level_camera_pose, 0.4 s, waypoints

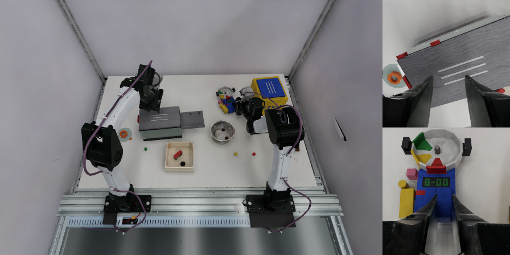R 223 916 695, -33 25 91, 94 2 34, 16. L -189 795 573, 11 90 43, 97 -1 -24, 42. Camera 966, -2 86 51, 100 2 0
R556729424467525591594502534016 L453699393511590543597499476042

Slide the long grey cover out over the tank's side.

R554729423463524590593501538000 L453699395511590542597501474041
